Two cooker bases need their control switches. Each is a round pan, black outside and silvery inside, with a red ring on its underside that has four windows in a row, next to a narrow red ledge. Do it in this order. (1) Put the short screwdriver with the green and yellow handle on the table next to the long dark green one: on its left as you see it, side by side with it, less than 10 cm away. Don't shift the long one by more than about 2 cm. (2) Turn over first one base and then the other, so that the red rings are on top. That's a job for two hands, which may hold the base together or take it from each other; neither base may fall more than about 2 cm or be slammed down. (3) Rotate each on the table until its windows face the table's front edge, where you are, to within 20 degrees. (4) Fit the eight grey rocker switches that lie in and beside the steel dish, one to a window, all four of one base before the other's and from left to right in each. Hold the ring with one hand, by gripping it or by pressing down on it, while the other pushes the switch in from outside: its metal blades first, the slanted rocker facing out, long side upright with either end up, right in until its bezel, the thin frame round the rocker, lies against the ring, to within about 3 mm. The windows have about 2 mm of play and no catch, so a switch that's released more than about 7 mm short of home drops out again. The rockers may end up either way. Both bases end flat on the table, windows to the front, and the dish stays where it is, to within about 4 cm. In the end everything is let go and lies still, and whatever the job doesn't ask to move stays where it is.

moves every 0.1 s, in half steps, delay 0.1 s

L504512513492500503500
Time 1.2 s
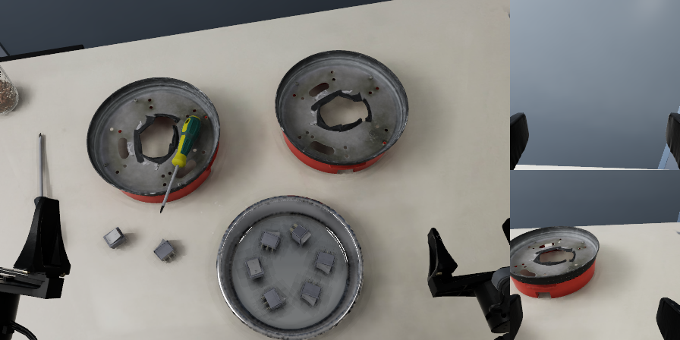C564 R566664307486519597599508513100 L433614300515472595593471476100

L510526526481502507500
L525556554458506514490
L537580578438508521490
L547598594425512528487
L552608600421514529491
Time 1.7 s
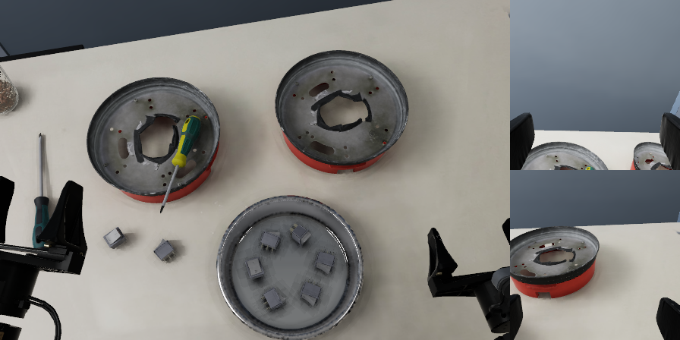C564 R566664307486519597599508513100 L438625311520503598595474481087

L554612601421514531487
L556614601421516531491
L556614599423516531488
L556614599425516532491
L557614597429516532487
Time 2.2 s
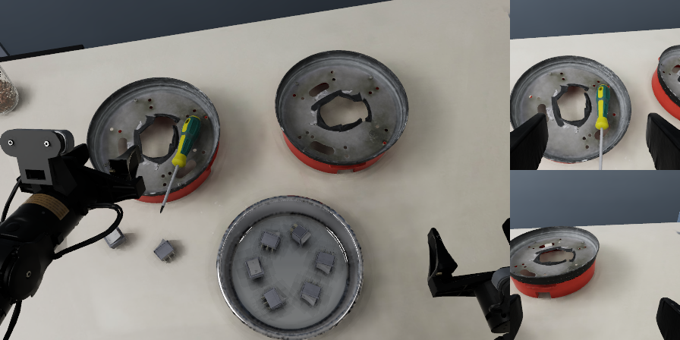C564 R566664307486519597599508513100 L449650333522561576598485484067

L555610597435516531491
L551610592443514530489
L550610588449512529493
L539604568462508523500
L529596549473506516500
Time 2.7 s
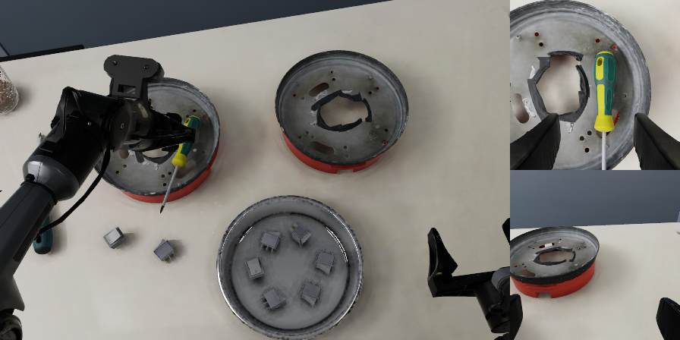C564 R566664307486519597599508513100 L459674353512589543598497479053

L516572527486504510500
L510550514493502505500
L507524505
L509506505
L509500507
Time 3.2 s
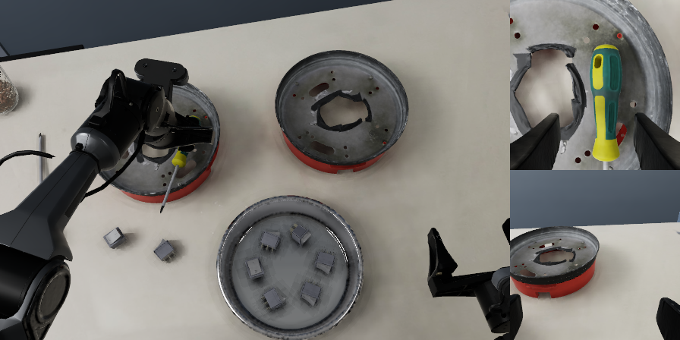C564 R566664307486519597599508513100 L460684356509593536598499478053

L509500507
L507500505
L507500505
L507500505
L505500505
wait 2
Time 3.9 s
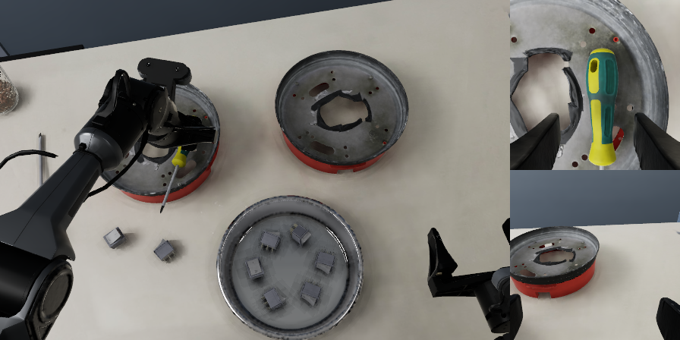C564 R566663307486519597599508513100 L461684357509593537598500478053

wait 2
L501506504
L505514507
L508528511
L510538514
L508544513
L505546509
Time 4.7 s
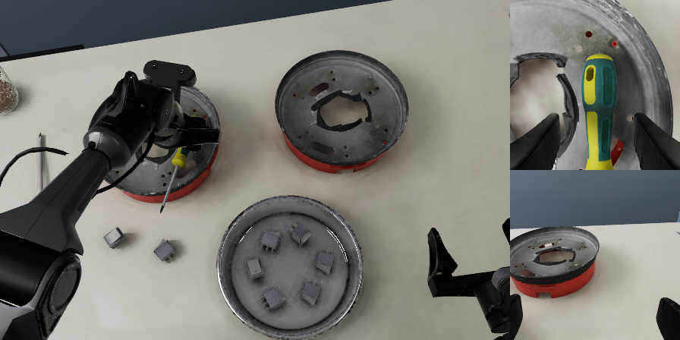C564 R566663307486519597599508513100 L462690359509593537598500478053

L503536507
L502530502
L499520496
L499514494
L497508492
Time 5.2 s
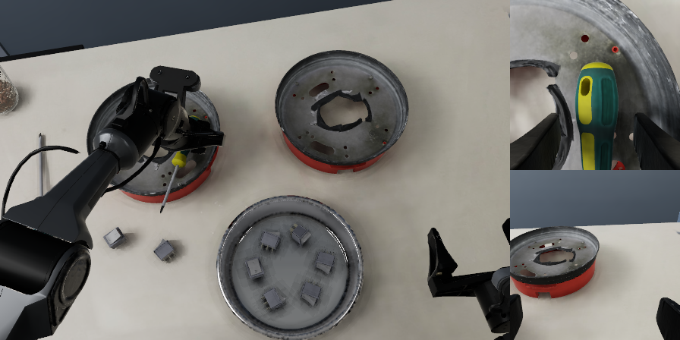C564 R566663307486519597599508513100 L463694361509592538598499478053

L497508493
L497508492498500502460
L497508492500500502460
L499506494500500500462
L499502496500500500472
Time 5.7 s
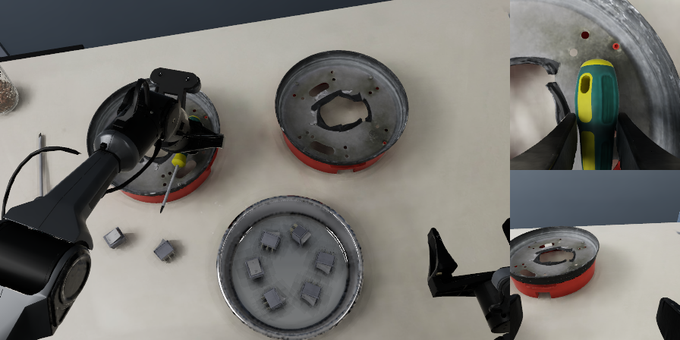C564 R566663307486519597599508513100 L463695360509592538598500478028

L499502496498500500473
L499504496498500500473
L499490496
L499476496
L496444497
L492412497500498500490
L474390500505496497490
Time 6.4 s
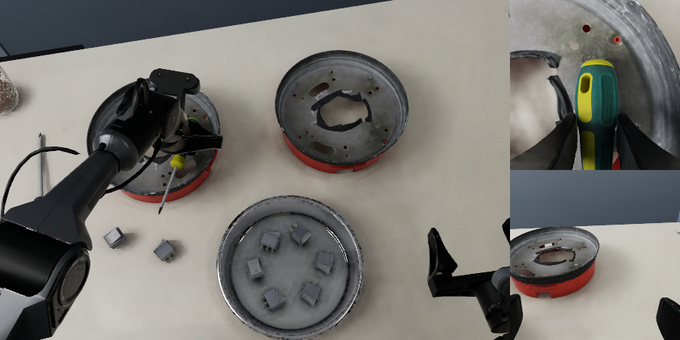C564 R566663307486519597599508513100 L462692358507593535598501478028

L455382504511494494490
L415402500513492492490
L381424495516488490490
L358452490516484490490
L350468492520482491490
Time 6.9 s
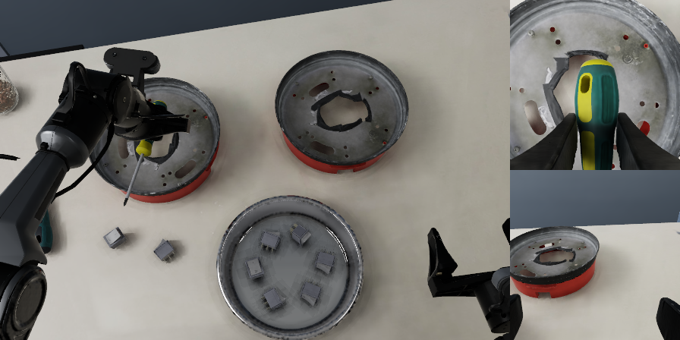C564 R566663307486519597599508513100 L445677356509591541599497485028

L349480496521480493490
L351488499523480495490
L351500499520478499490
L351508499520476501490
L353518499518474503490
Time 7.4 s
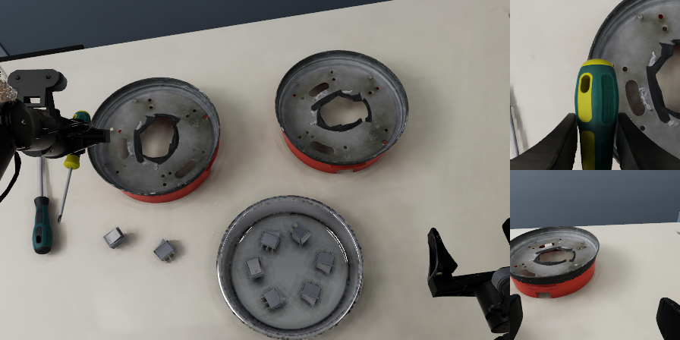C564 R566663307486519597599508513100 L414680353504587550600495500028

L355526499516474504490
L357538500514476504490
L359554498509476505490
L373566498505478505490
L387572498503480507490
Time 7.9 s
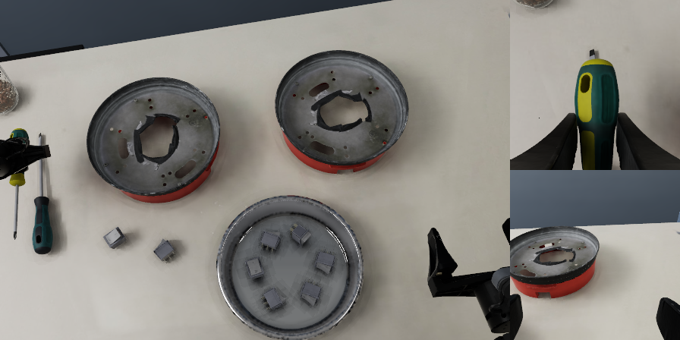C564 R566663307486519597599508513100 L385691350493584554599497517028

L421568503503486507490
L449564507503492505490
L474546510504496503490
L486530510
L488516510
